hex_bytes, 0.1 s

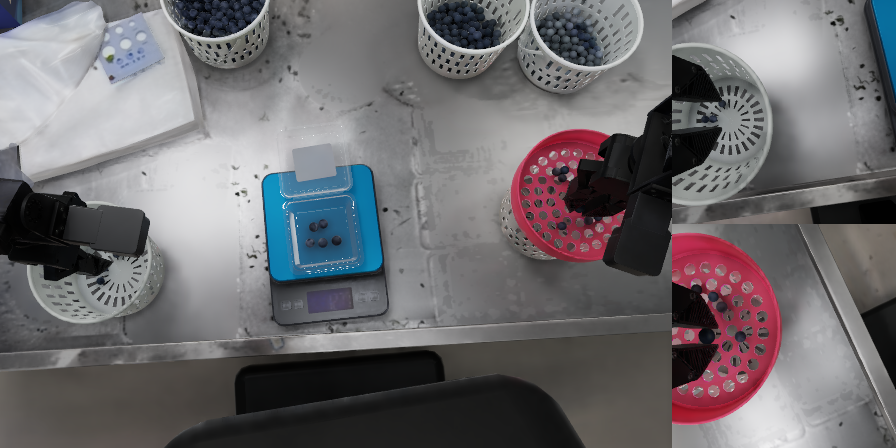R 333 729 189, 0 100 0, -93 0 36, 13. L -319 748 127, 2 100 0, -12 0 -99, 22. Camera 919, 0 98 22, 100 0 0

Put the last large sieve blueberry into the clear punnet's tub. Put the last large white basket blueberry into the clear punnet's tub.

800800800800800800E267AD81C7FF800800800C90
